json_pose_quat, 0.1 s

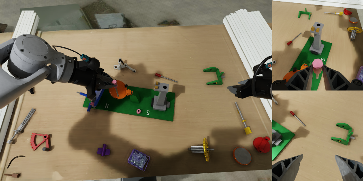R 371 -360 235, 54 19 -82, 34 -94 0, 50. L 383 82 262, 9 -72 -69, -99 -16 4, 14. Camera 101 15 757, 46 -2 -89, -5 -100 0
{"right": {"position": [0.371, -0.360, 0.235], "rotation": [0.049, -0.940, -0.164, -0.296], "gripper": 0.050}, "left": {"position": [0.383, 0.082, 0.262], "rotation": [0.271, 0.703, -0.591, 0.289], "gripper": 0.014}}

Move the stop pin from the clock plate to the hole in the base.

{"right": {"rotation": [0.050, -0.940, -0.163, -0.296]}, "left": {"position": [0.365, 0.049, 0.260], "rotation": [0.268, 0.665, -0.638, 0.278], "gripper": 0.000}}
